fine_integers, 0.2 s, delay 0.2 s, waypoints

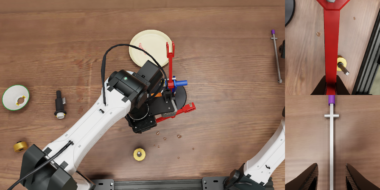R 497 -513 69, 49 -4 -87, -8 -100 -1, 32. L 192 31 176, -19 -25 -95, -94 -23 25, 9. Camera 36 40 917, 32 1 -95, -2 -100 -1
49729,-51264,6925,30218,-1306,7941,3173,19214,3052,17575,22422,-17099,24,866

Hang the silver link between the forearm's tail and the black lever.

51064,-51226,1824,30292,-1388,7737,3208,19274,3101,17517,22410,-17144,7,0
